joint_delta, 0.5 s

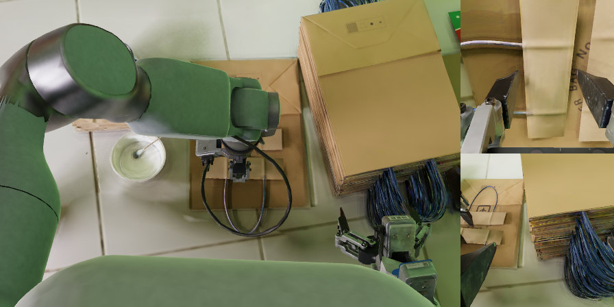R joints -115 73 28 122 11 -14 3, 288 -219 219, 78 10 -61, 14 -99 2, 101. L joints -7 -91 112 -58 109 -33 -17, 395 0 21, -5 -1 -100, 100 3 -5, 53. Camera 91 3 1196, 27 1 -96, 5 -100 0

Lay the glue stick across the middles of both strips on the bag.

L430579466358458469580499
